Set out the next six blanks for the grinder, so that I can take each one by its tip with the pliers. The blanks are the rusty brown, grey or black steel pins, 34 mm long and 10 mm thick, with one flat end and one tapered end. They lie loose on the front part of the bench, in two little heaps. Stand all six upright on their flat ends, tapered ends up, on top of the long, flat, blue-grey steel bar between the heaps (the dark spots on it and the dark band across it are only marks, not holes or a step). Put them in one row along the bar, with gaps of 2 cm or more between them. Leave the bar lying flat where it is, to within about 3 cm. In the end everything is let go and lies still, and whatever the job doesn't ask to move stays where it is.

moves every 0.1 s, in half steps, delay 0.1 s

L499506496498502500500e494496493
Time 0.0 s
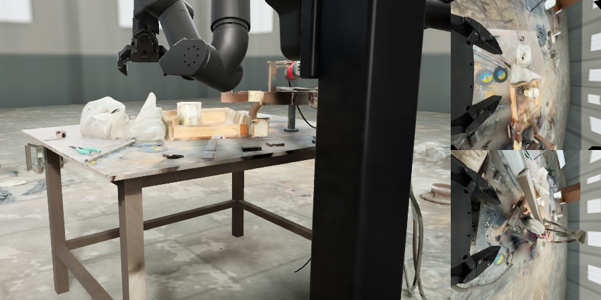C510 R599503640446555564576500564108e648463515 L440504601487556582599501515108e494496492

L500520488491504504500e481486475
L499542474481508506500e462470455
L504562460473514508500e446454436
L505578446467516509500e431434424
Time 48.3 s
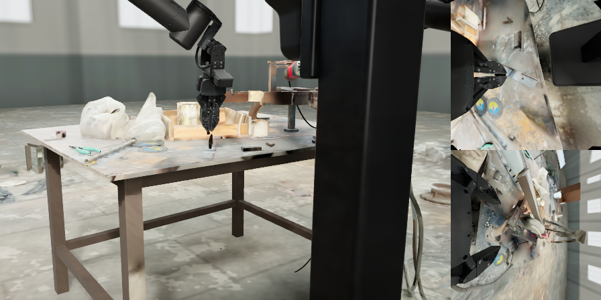C510 R599503640446555564576500564108e648463515 L487545595493597523405501469009e432429549

L498504492520530506492e495496485
L498512492519530504492
L497520495521528504492
L496530493521528502492
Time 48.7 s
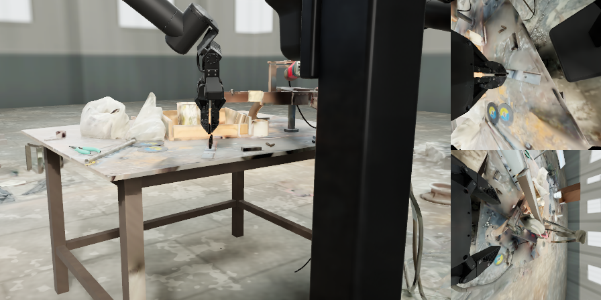C510 R599503640446555564576500564108e648463515 L488546596498590543400500495009e431430545

L496540489518528500492
L492546489518528500492
L494550489520528498492
L491544488510514500492
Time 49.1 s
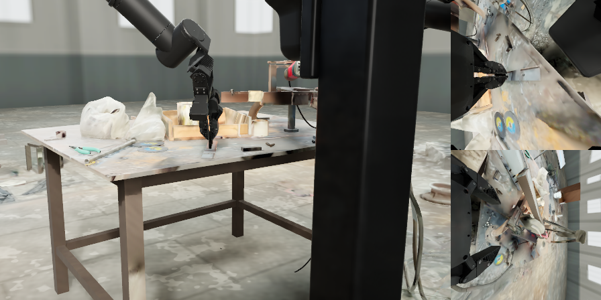C510 R599503640446555564576500564108e648463515 L489552597509583555401500515009e430434542

L491536486
L499520496
L498514500
L498510500
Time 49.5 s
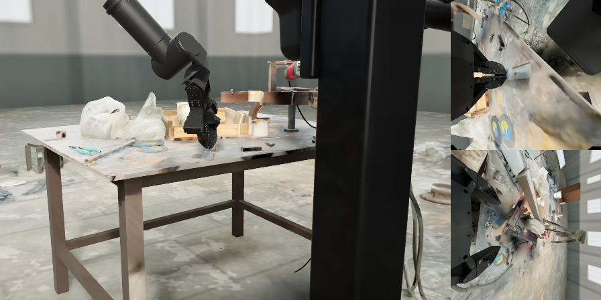C510 R599503640446555564576500564108e648463515 L488557595510582557402500518009e430438542

L500508498
L500504498500500500514
L498502500500500500511
L498502500500500500509
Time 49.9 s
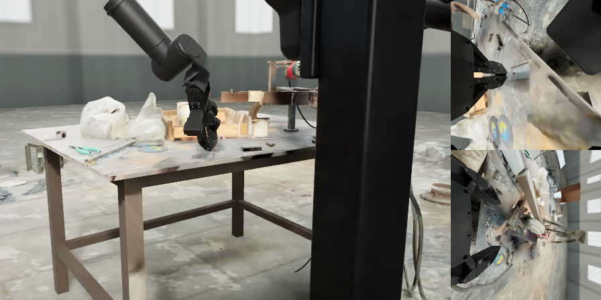C510 R599503640446555564576500564108e648463515 L488558595511582557402500518013e430439542

hold
hold
hold
hold
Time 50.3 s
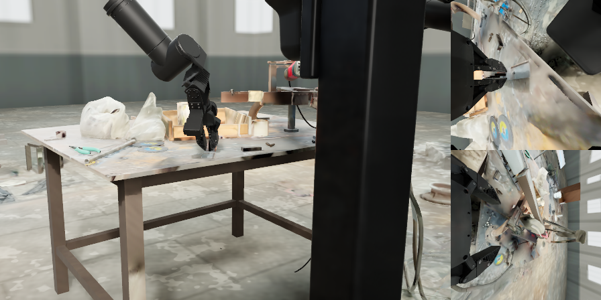C510 R599503640446555564576500564108e648463515 L488559595510582557402500518019e430437541

L498466488
L495432478
L497448486
L498480500
hold
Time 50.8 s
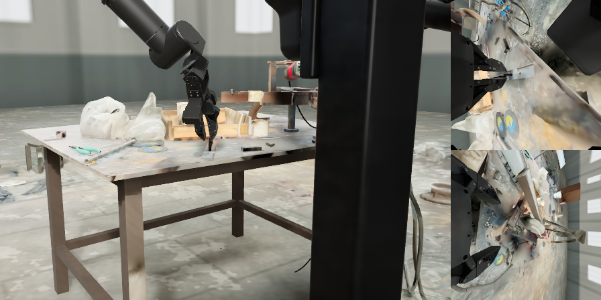C510 R599503640446555564576500564108e648463515 L487550593511582557402500518019e428433536

hold
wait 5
L509484504
L516468509500498500500
L534464524504492499500
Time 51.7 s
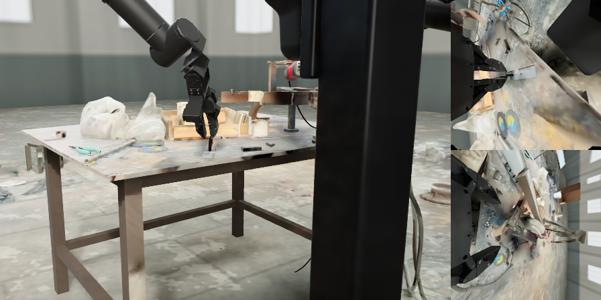C510 R599503640446555564576500564108e648463515 L488548593510582556402500518019e428432537

L549470537506490499500
L565484537505490497500
L569494537505490497500
L566500531505490497500
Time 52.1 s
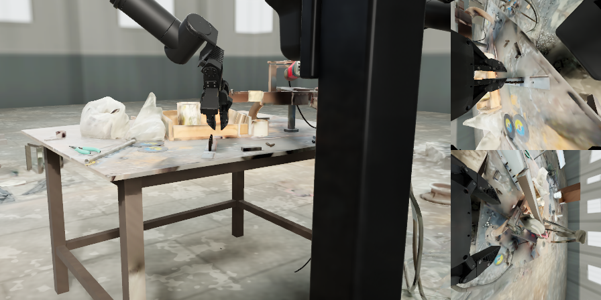C510 R599503640446555564576500564108e648463515 L497543600505580560401499510019e431435545

L560502534506490499500
L563504536504490499500
L563502538504490497500
L563502538505488497500
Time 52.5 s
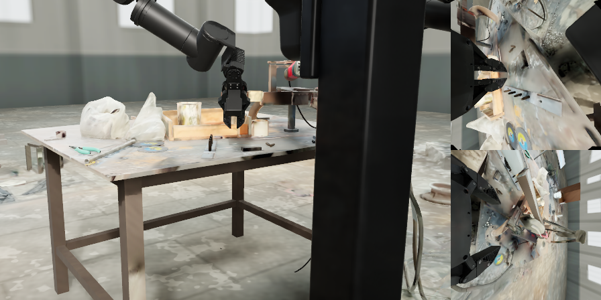C510 R599503640446555564576500564108e648463515 L509543607501577563400499502019e438445558

L563504540506488499500
L565504536506490499500
L563508538506488499500
L563514538506488499500
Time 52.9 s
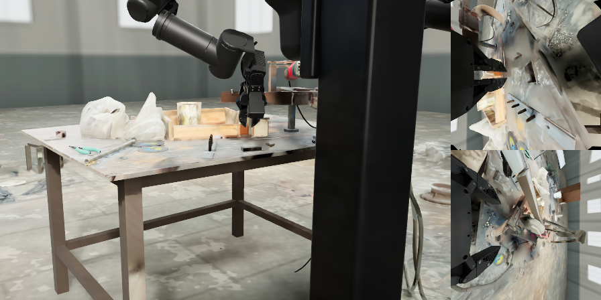C510 R599503640446555564576500564108e648463515 L521543615495574567400499494019e449455568

L561516536506488499500
L549520529504490499500
L539524522502492498500
L528522519502492500500
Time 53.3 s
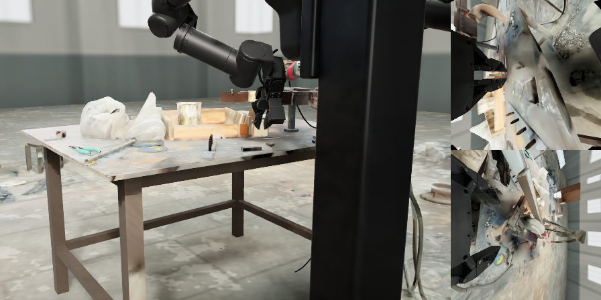C510 R599503640446555564576500564108e648463515 L531546622491572569401499487019e461464574

L523518514502494500500
L514510507
L507510505e503522485
L508514507e504526481
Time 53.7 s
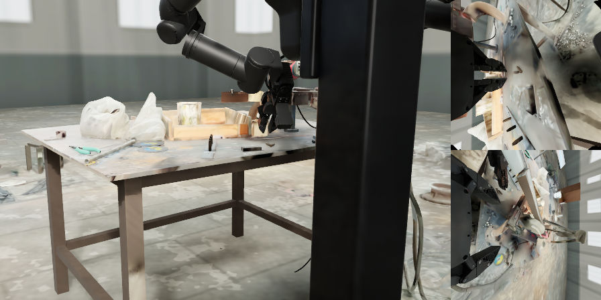C510 R599503640446555564576500564108e648463515 L535549624489571570401500485019e466468575

L507518503
L507514503500496500500
L507510505
L507510505
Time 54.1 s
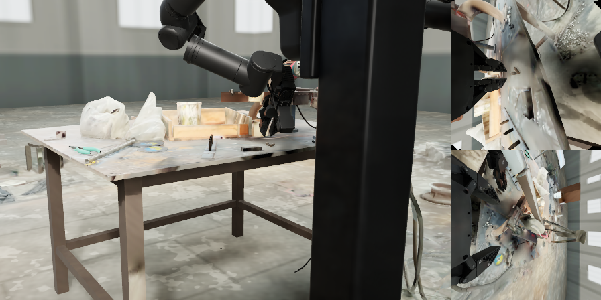C510 R599503640446555564576500564108e648463515 L536552625488571569401499483019e467471573

L505510505e502520481
L507510503e500524480
L502508500
hold
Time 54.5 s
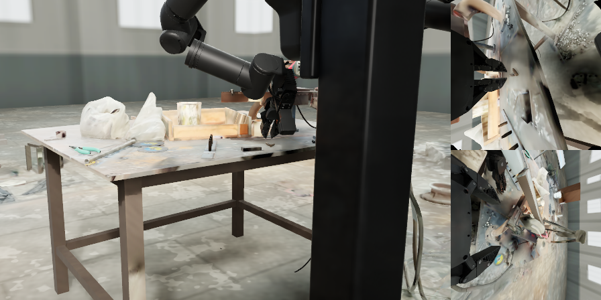C510 R599503640446555564576500564108e648463515 L537554625488571569401499483019e467474571

hold
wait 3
L498506511487502497500
L494512522474504495500
L492506530485500497500
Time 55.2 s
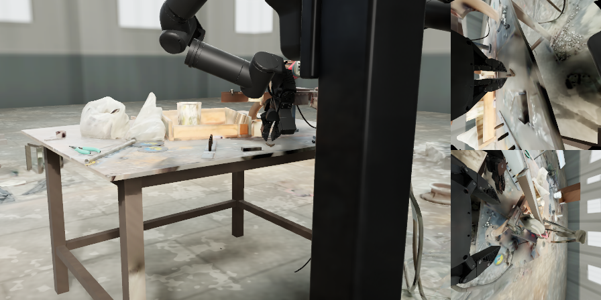C510 R599503640446555564576500564108e648463515 L537556625490577564401500484019e467473571

L496508521
L501518504
L502520498
L501514496e501516485
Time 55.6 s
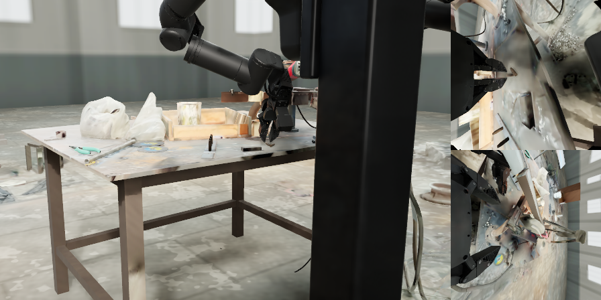C510 R599503640446555564576500564108e648463515 L536558629490579561401500484019e467472572

L501508496e499516484
L502504489
L501502484
L503504483
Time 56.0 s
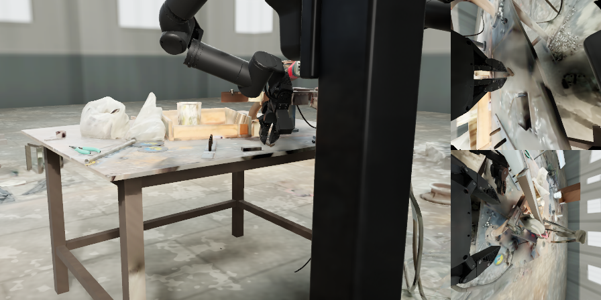C510 R599503640446555564576500564108e648463515 L536560628490579561401500484019e467474570

L503506485
L502504491500500500482
L501502494500500500482
L501502496500500500489
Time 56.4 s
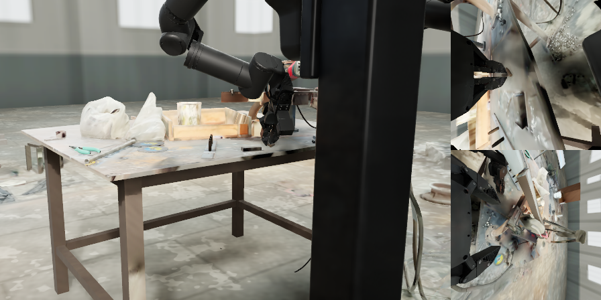C510 R599503640446555564576500564108e648463515 L537560626490579561401500484010e467475569

L501502496500500500492
L501500496498500500492
L501500496498500500492
L499486496
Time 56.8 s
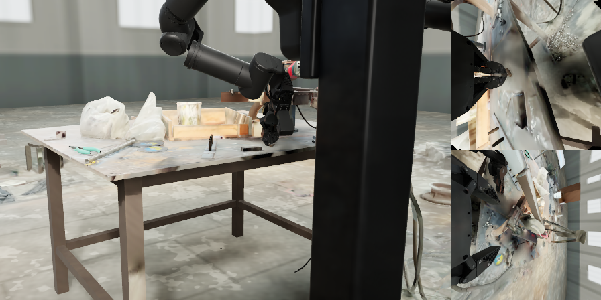C510 R599503640446555564576500564108e648463515 L537560626490579561401500484009e467475569

L500470498
L501476504
L501488506e495502495
L498496502e496504493
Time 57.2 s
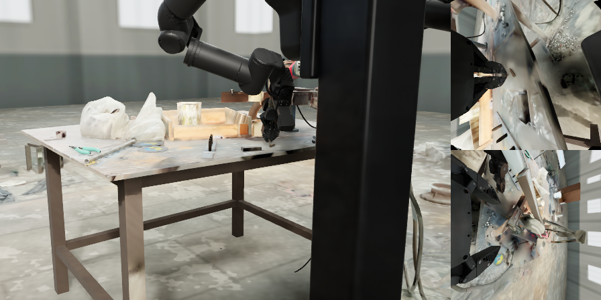C510 R599503640446555564576500564108e648463515 L537557626490579561401500484009e466474570

hold
L502496502
L502496502
hold
hold
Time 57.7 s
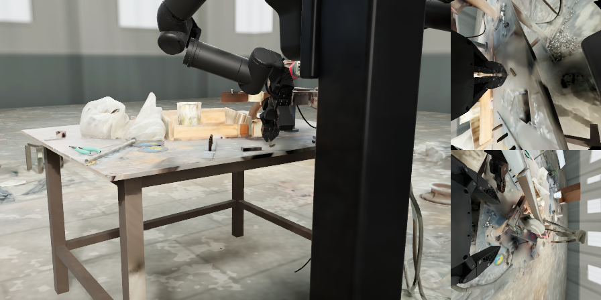C510 R599503640446555564576500564108e648463515 L537557626490579560401500484009e465474569

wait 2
L495474495489490498492
L488448490476480495492
L475438489474478491492
L461444482476476491492
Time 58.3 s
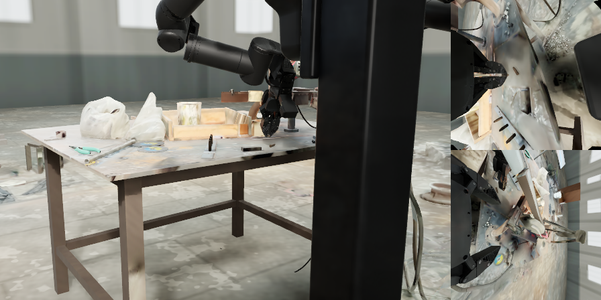C510 R599503640446555564576500564108e648463515 L535551623487586549403499475009e463471570

L449466472478476490492
L444480467480478490492
L451490471482484493492e461474482
L453494471484484493492e461472482
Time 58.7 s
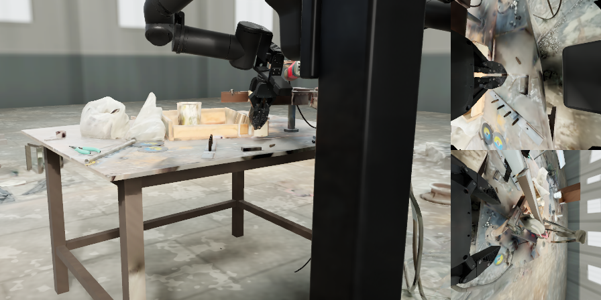C510 R599503640446555564576500564108e648463515 L525545616486594531408500460009e455467566

L446496466484482491492
L446500464484484491492
L448498468483484489492
L443498463483482487492
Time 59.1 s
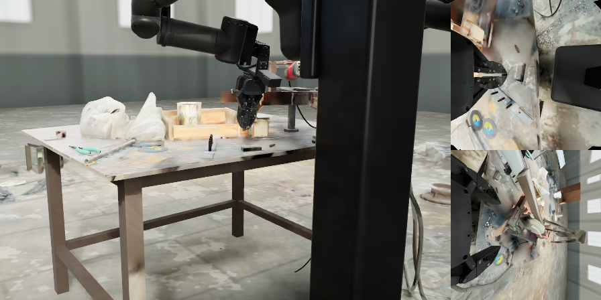C510 R599503640446555564576500564108e648463515 L515545608490598517414500449009e447462559

L444496469486482491492
L446496466485482489492
L447498462483482487492
L444498467485482489492e468464456
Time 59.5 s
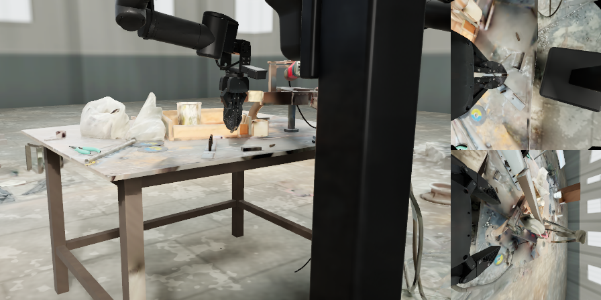C510 R599503640446555564576500564108e648463515 L504545600497600504421500439009e439458549

L446498468487482486492e470462453
L437500464483480487492
L447502470485482489492
L452498477487480484492
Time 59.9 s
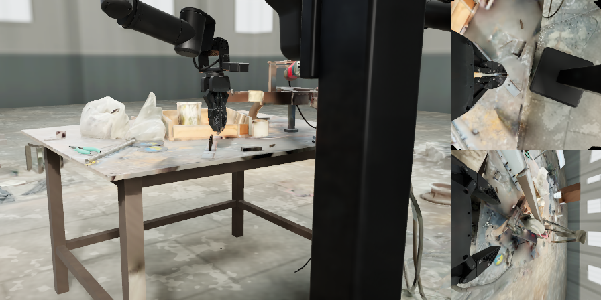C510 R599503640446555564576500564108e648463515 L493545591508599491430500428009e432451537

L453498471483476479492
L456500483483472479492
L471500490483472477492
L487500497483472475492
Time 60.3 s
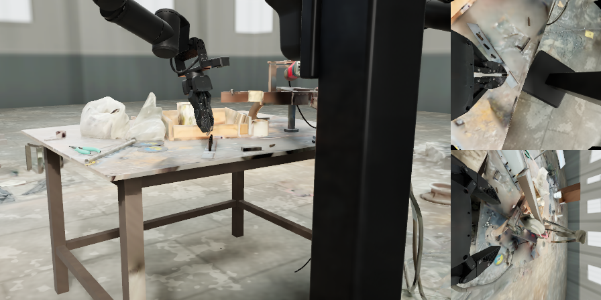C510 R599503640446555564576500564108e648463515 L487544586525595483442501419009e430448531

L492502500484472475492
L496504503486474474492
L494506501486472474492
L496514503488472474492
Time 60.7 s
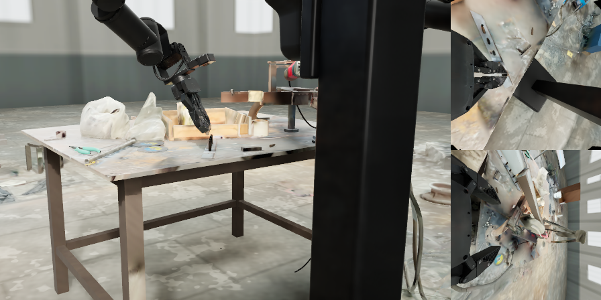C510 R599503640446555564576500564108e648463515 L486544586547586479458501409009e430449529

L496520501488474474492
L498530500490474471492
L498538500492474471492
L498546498492474473492
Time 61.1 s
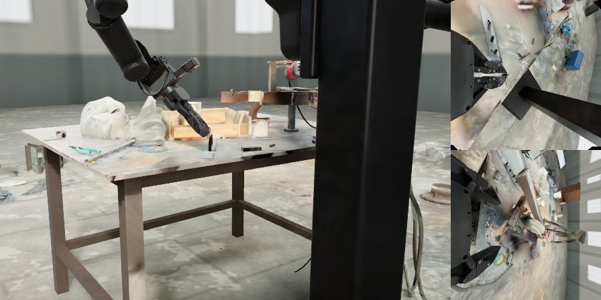C510 R599503640446555564576500564108e648463515 L487548587567572484476501403009e432454530

L498550498492474473492
L497542496495484485492
L495534495498494498492
L498518500
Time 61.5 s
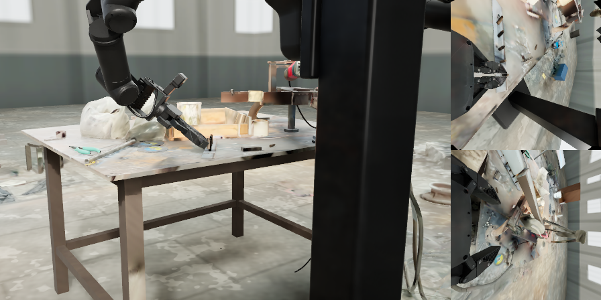C510 R599503640446555564576500564108e648463515 L487556586578561491489500401009e436462532

L498512500
L498510502
L498508502
L498504502500500500514
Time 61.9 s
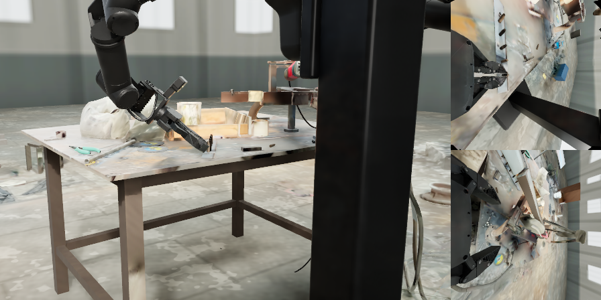C510 R599503640446555564576500564108e648463515 L487558586578562492489500401009e437464533

L498502500500500500511
L500502500500500500509
hold
hold
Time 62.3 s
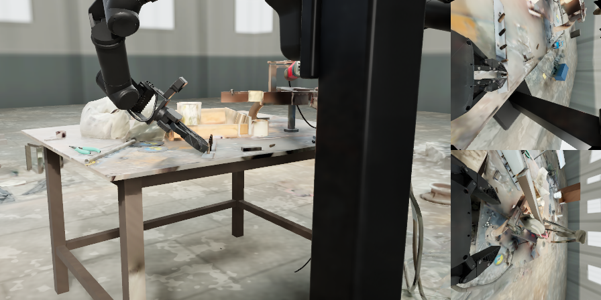C510 R599503640446555564576500564108e648463515 L487558586578562491489500401018e437464533

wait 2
L484468503
L468436505
L473450510
L491482508
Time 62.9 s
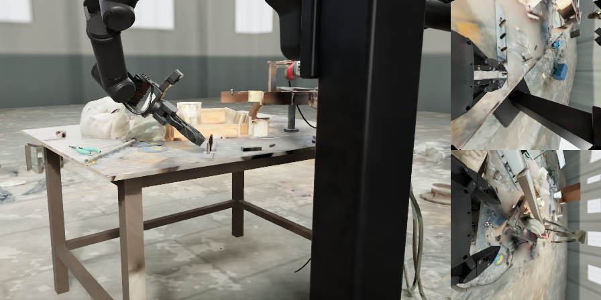C510 R599503640446555564576500564108e648463515 L482551587578562492489500401019e435460531

L502496502
hold
hold
hold
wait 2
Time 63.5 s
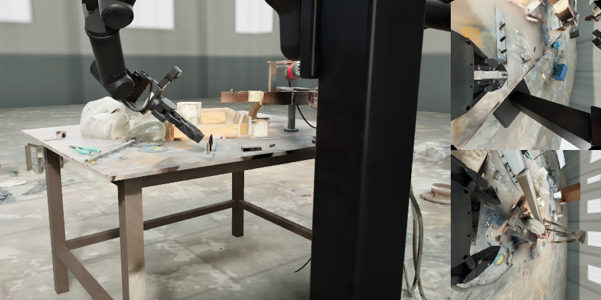C510 R599503640446555564576500564108e648463515 L483550587578562492489500401019e434458531

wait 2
L500490498500512508500
L500482498501524516500
L499478504506530517500
L498484502508530519500
L501490504508530519500
